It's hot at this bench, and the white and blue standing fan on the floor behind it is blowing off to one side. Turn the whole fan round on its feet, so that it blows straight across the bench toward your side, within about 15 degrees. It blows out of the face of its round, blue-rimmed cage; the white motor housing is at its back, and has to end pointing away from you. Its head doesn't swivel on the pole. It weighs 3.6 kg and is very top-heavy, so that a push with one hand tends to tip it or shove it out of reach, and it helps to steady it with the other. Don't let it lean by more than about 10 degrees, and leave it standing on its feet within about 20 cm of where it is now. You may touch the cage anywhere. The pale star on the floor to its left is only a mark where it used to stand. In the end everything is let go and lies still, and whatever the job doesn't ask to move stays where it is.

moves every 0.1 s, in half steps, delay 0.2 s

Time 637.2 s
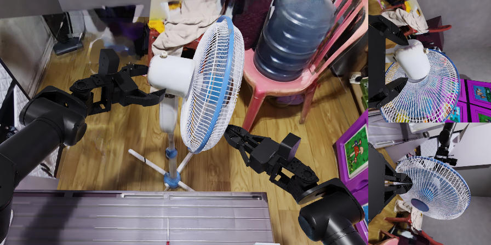C556 R530668360428509569569501572000e599650237 L487655396580528553555500416095e422612283

R466488486503496505500 L511498494500506500500
R466488486 L511498494
R464488486502494502500 L511498496
R462488484502494502500 L511498496
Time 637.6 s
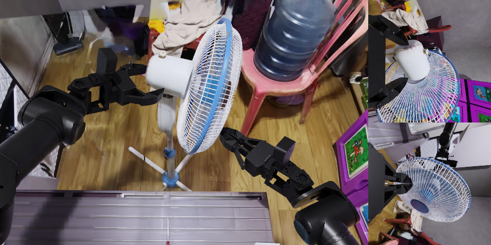C556 R527668359428508569569501572000e598652236 L485655396581528552554500416095e423613283

R462488484502494502500 L511498494
R464488484501494504500 L511498494
R462488484501494504500 L511498494
R460488483501494504500 L511498494
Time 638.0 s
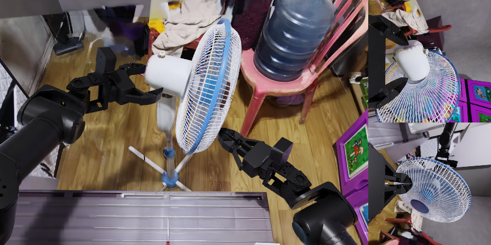C556 R526668358429509570570500571000e598652235 L485655396581528552554500416095e424613283

R459488481502492502500 L511498496
R457488481504492503500 L511498494
R458488483503494505500 L511498494
R462488486501494504500 L513500494
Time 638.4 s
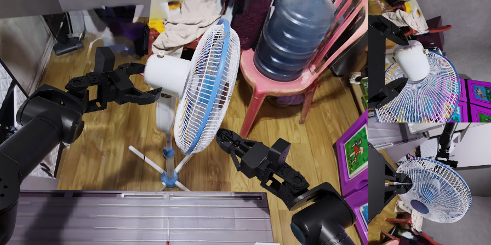C556 R525668358429509570570501571000e598652235 L484655396581528552554500416095e424613283

R462488484501494504500 L513500492
R466488484501494504500 L515500492
R466488484501492504500 L515500492
R468488487502492502500 L515500492
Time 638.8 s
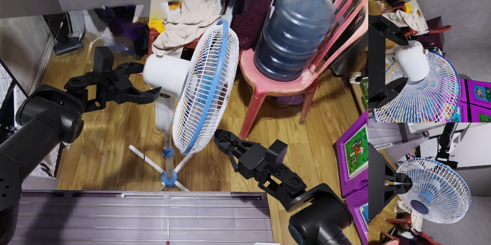C556 R523668357429509570571500571000e597652235 L483655397581528552554500416095e425613283

R470488487502492502500 L515500492
R470488487503492505500 L516500490
R470488487503492505500 L516500490
R470488487501494504500 L516500490
